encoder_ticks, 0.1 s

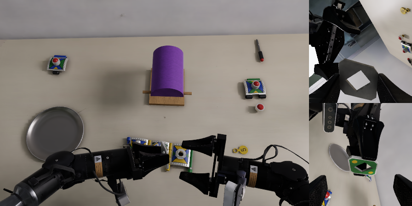R joints 10 58 -18 -80 -61 4, 144 -58 270, 21 97 -14, 63 -2 78, 84. L joints -36 68 -27 69 -46 75, 157 2 267, 19 -96 -19, 56 27 -78, 45. Camera 10 -1 872, 43 3 -90, 1 -100 -3
2164,2708,1838,1139,1358,2089,84,1635,2821,1738,2828,1526,2905,45

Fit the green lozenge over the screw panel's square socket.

2165,2707,1842,1138,1355,2091,85,1631,2823,1743,2836,1518,2898,0
